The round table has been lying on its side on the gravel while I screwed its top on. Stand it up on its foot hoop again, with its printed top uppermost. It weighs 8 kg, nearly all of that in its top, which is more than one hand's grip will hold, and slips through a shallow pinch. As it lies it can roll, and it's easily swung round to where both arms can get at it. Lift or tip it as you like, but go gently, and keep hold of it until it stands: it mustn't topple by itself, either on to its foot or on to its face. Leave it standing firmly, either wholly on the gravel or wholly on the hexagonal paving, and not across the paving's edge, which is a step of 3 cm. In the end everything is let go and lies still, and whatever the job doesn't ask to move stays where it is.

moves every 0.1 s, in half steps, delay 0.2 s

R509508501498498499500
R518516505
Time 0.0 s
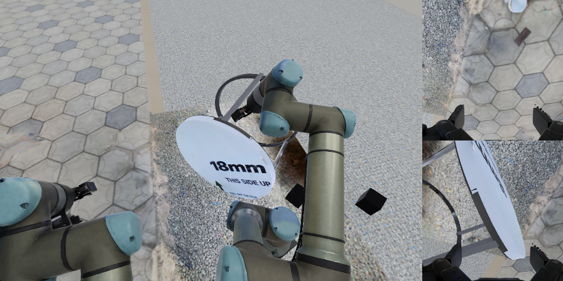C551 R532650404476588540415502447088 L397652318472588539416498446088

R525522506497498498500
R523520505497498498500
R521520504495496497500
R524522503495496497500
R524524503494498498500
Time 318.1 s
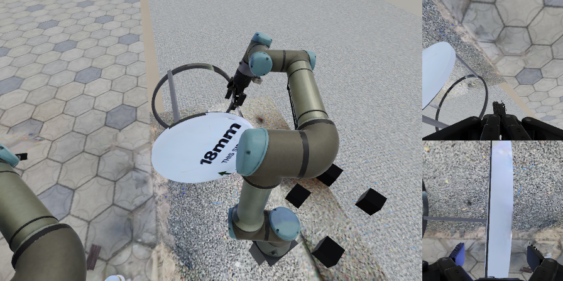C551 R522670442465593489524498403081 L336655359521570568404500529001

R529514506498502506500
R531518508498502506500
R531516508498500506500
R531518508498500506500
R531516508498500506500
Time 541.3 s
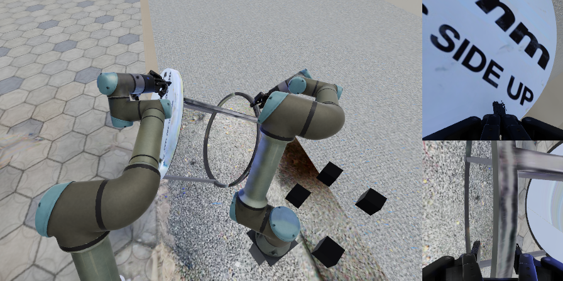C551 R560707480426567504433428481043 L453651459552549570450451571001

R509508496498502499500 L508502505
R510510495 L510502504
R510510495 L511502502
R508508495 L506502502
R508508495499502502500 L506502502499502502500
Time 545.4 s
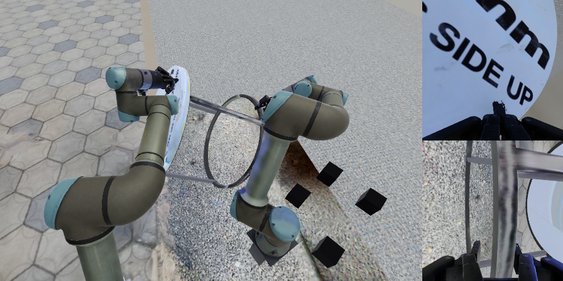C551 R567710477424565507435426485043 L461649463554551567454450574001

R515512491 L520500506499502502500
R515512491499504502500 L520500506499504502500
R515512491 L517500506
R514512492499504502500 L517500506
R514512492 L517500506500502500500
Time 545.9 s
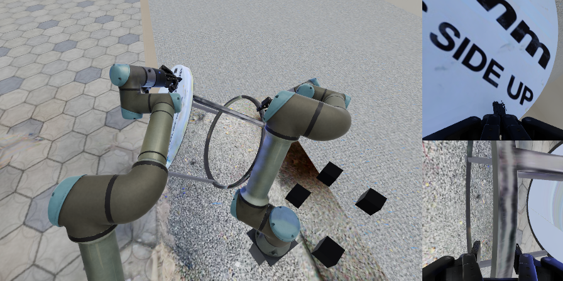C551 R570712476423564509436424487043 L465648464555551566457450575001

R515512491499504502500 L520500506500504500500
R514512490 L517500506
R510510492 L514502504
R509508494 L510502504499502502500
R510508492499502502500 L512502503
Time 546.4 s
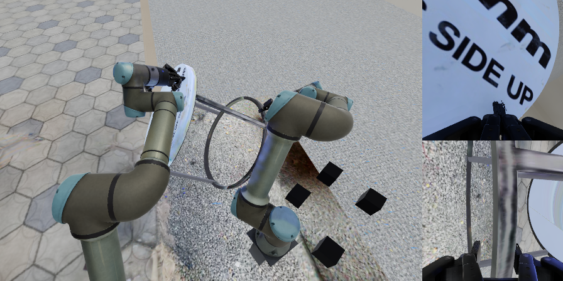C551 R572713475423563510437424488043 L469648465556551565458450576001

R510510492 L512502503
R510510492 L512502503
R509508494 L510502504500502500500
R511510493499502502500 L512502503
R509508494 L510502504
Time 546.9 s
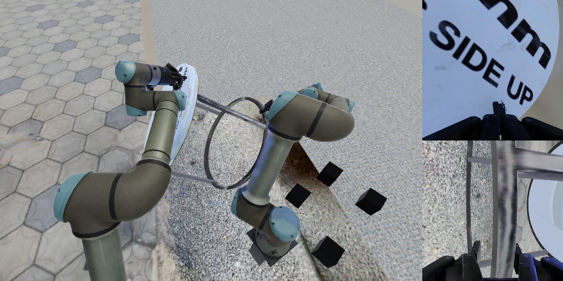C551 R574714474422562511437423489043 L471648465557552564459450576001

R508508495 L510502504
R506506494 L507502504499502502500
R508508495 L508502503
R508508495 L509502501
R506506494 L506502502
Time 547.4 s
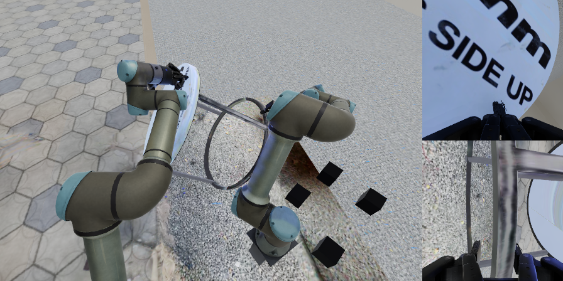C551 R575715473422561512438422490043 L472647466557552564460449577001

R506506494 L506502502
R506506494500502500500 L506502502
R506506494 L508502503
R508508495 L508502503
R506506494 L506502502500502500500
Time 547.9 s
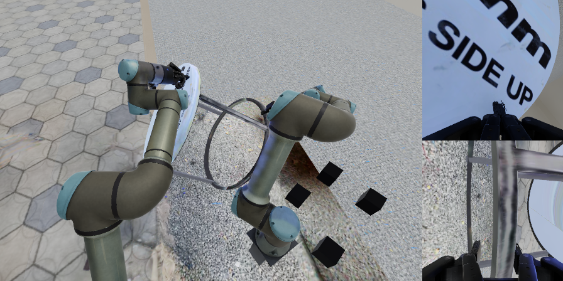C551 R575715473422561512438422490043 L474647466557552563461450577001

R506506494497502501500 L508502503
R506506494 L508502503
R505506496 L506502502
R505506496 L506502502
R505506496 L506502502
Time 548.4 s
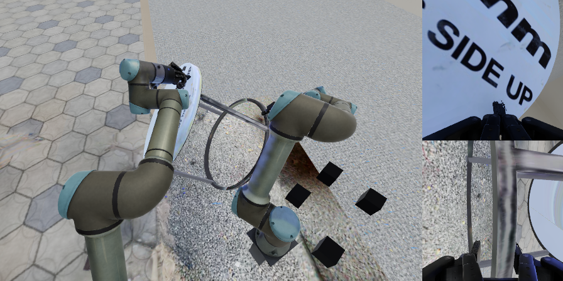C551 R576716472421561513438422491043 L475647466558552563461449577001

R505506496 L504502500
R505506496 L504504500
R504506498 L503504502
R504504498 L502504501
R502504497
R502504497
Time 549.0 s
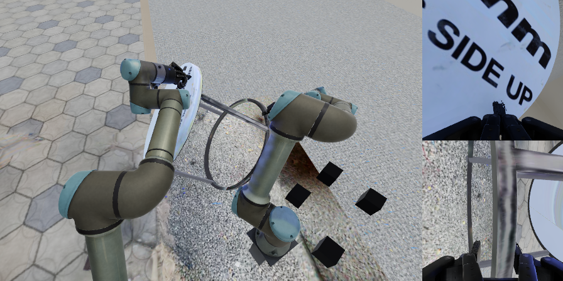C551 R577716472421560513438422491043 L475647466558552563461449577001

R502504497
R502504497
R502504497
R502504497
R504504498
R504504498 L502504501
R504504498 L502504501
R504504498 L500504500
R504504498 L500504500
R504504498 L500504500
R504504498 L499506502
R504504498 L499506502
R504504498 L497508501
R504504498 L497510501
R504504498 L497510501
R504504498 L497510501
R504504498 L494512501
R504504498 L494512501
R504504498 L497512501
R504504498 L497510501
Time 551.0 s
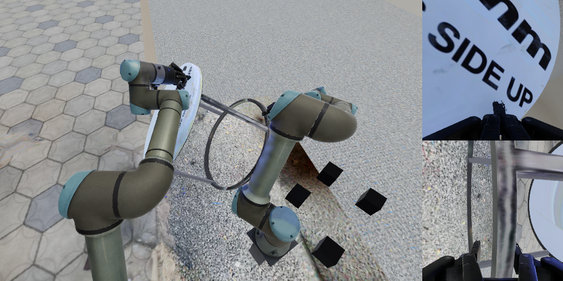C551 R577716472421560513438422491043 L474648466558552563461449577001

R504504498 L496510500
R504504498 L496510500
R504504498 L496512500
R504504498 L497510501
R504504498 L497510501
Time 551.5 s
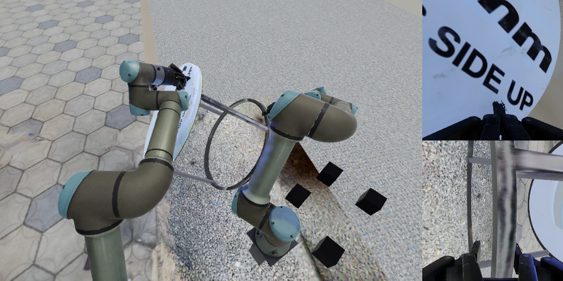C551 R577716472421560513438422491043 L474649466558552563461449577001

R504504498 L497510501
R504504498 L494512501
R504504498 L494512501
R504504498 L496512500
R504504498 L497510501
R504504498 L497510501
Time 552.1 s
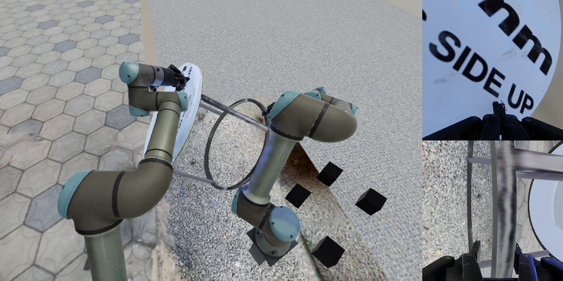C551 R577716472421560513438422491043 L473650466558552563461449577001

R504504498 L497508501
R504504498 L496510500
R504504498 L497510501
R504504498 L497508501
R504504498 L499506502
R504504498 L499506502
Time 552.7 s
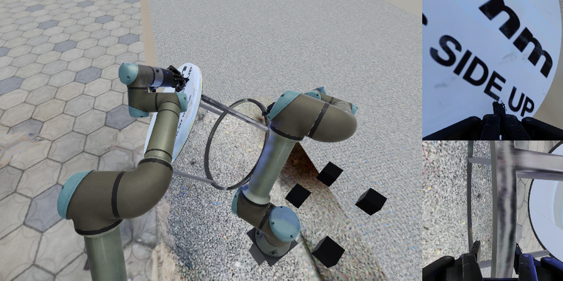C551 R577716472421560513438422491043 L472651466558552563461449577001

R504504498 L499506502
R504504498 L499506502
R504504498 L499506502
R504504498 L500506500
R504504498 L500504500
R504504498 L500506500
R504504498 L500506500
R504504498 L500504500
R504504498 L500504500
R504504498 L500506500
R504504498 L500506500
R504504498 L500504500
R504504498 L500504500
R504504498 L500506500
R504504498 L500504500
R504504498 L500504500
R504504498 L500506500
R504504498 L500504500
R504504498 L500504500
R504504498 L499506502
R504504498 L497508501
R504504498 L497510501
R504504498 L496510500
R504504498 L496512500
R504504498 L496512500
R504504498 L497510501
R504504498 L497510501
R504504498 L494512501
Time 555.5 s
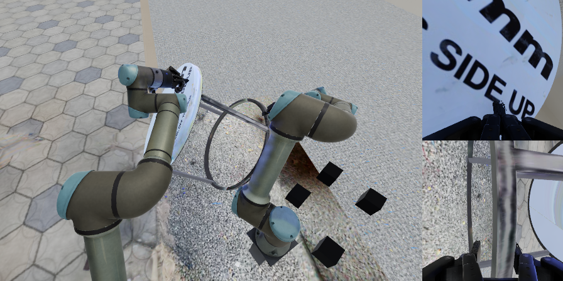C551 R577716472421560513438422491043 L472652466558552563461449577001

R504504498 L494512501
R504504498 L494512501
R504504498 L497510501
R504504498 L496512500
R504504498 L496512500
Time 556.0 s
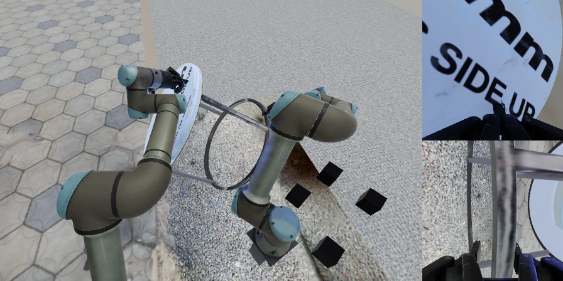C551 R577716472421560513438422491043 L471653466558552563461449577001

R504504498 L496512500
R504504498 L497510501
R504504498 L497512501
R504504498 L496512502
R504504498 L494512501
R504504498 L494512501
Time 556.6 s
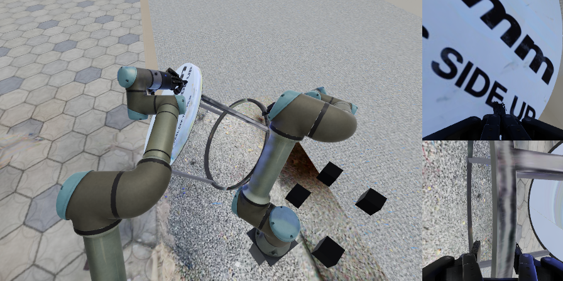C551 R577716472421560513438422491043 L470654466558552563461449577001

R504504498 L497510501
R504504498 L500508500
R504504498 L500508500
R504504498 L500508500
R504504498 L500508500
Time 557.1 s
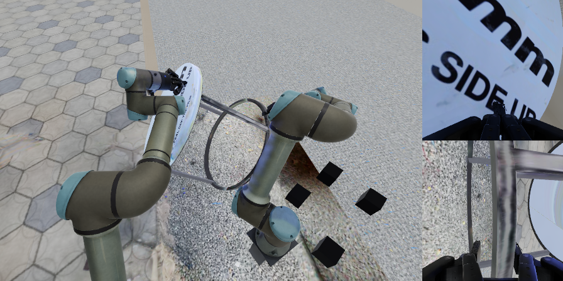C551 R577716472421560513438422491043 L470655466558552563461449577001

R504504498 L500508500
R504504498 L500506500
R504504498 L500506500
R504504498 L500506500
R503504499 L500506500
R503504499 L500506500
R503504499 L500506500
R501504498 L502506501
L502504501
L503504499
R501502498 L503504499
L503504499
L503504499
L503504499
L503504499
L503504499
L503504499
L503504499
L503504499
L503504499
L503504499
L503502499
L504502500
L504502500
L506502499
R499500497 L506502499
L506502499
L506502499
L506502499
L506500499
L507500497
L507500497
L506500499
L507500500
L507500500
L507500500
L507500500
L507500500
L507500500
R498500499 L507500500
L507500500
R498498499 L507500500
L507500500
R497498501 L507500500
R497496501 L508500498
R497496501 L508500498
R498496499 L508500498
R496496500 L510500499
R496496500 L510500499
R496496500 L510500499
L510500499
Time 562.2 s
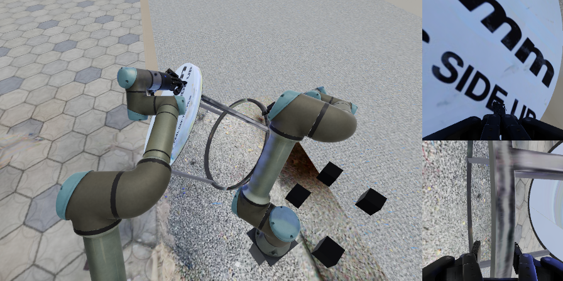C551 R576716472421561512438422492042 L470655466557552563461449577001

L510500499
L510500499
L510500499
R498498499 L510500499
L508500498
L508500498
L510500499
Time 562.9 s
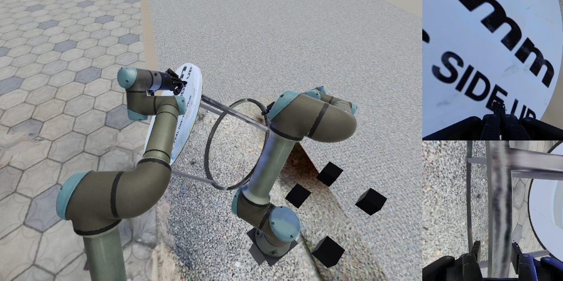C551 R576715472422561512438422491042 L470655466557552563461449577001

L510500499
L510500499
L508500498
L508500498
L510500499
R510494499500500500505 L510500499
R518486497500500500505 L508500498
R536474495502500501512 L508500498
R546466494502500501507 L508500498
R563454495501500498513 L510500499
R570446497500502496507 L510500499
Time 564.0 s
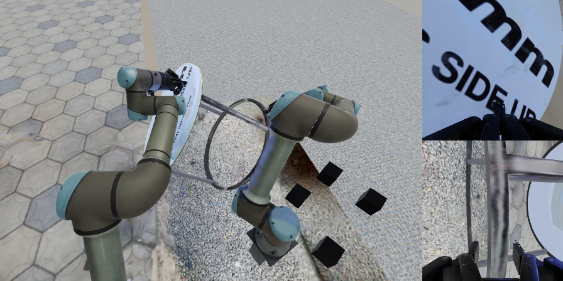C551 R580712471421560513439421491054 L470655466557552563461449577001

R543430515499510483513 L508500498
R509418531499518471507 L508500498
R456412541500520467513 L510500499
R431416534501518472507 L510500499
R409420525503514481512 L508500498
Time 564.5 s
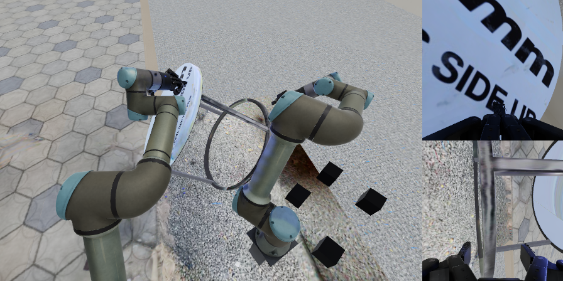C551 R586696475432571519428431498068 L470655466557552563461449577001

R407420520505512484506 L508500498
R404422510507510488505 L510500499
R403422507508508491500 L510500499
R401424499507506493500 L510500499
R402426495509506494500 L508500498
